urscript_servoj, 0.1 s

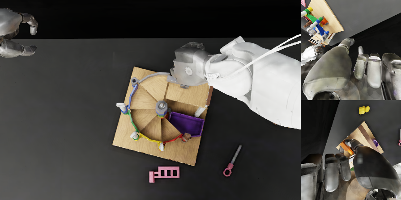R joints 118 -21 -49 80 -128 -20 13, 527 -65 192, 48 -9 -87, -22 -98 -2, 12, tips -45 -84 192, -42 -103 192, -26 -77 96, -8 -80 90, 10 -86 79. L joints 122 -56 -44 73 -71 8 9, 566 331 251, 3 -26 -97, 99 12 0, 28, tips -47 77 193, -45 112 194, -25 79 99, -6 81 93, 14 87 84. Camera 260 33 1030, 20 0 -98, 2 -100 0
servoj([2.0512, -0.3634, -0.8575, 1.3968, -2.2308, -0.3438, 0.2230]) # right
rq_move(223) # right
set_thumb([-0.045, -0.084, 0.192]) # right
set_index([-0.042, -0.103, 0.192]) # right
set_middle([-0.026, -0.077, 0.096]) # right
set_ring([-0.008, -0.080, 0.090]) # right
set_little([0.010, -0.086, 0.079]) # right
servoj([2.1302, -0.9730, -0.7743, 1.2727, -1.2407, 0.1447, 0.1585]) # left
rq_move(183) # left
set_thumb([-0.047, 0.077, 0.193]) # left
set_index([-0.045, 0.112, 0.194]) # left
set_middle([-0.025, 0.079, 0.099]) # left
set_ring([-0.006, 0.081, 0.093]) # left
set_little([0.014, 0.087, 0.084]) # left

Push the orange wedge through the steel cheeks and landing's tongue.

servoj([2.0561, -0.3673, -0.8596, 1.4118, -2.2320, -0.3392, 0.2162]) # right
rq_move(255) # right
set_index([-0.042, -0.102, 0.192]) # right
rq_move(175) # left
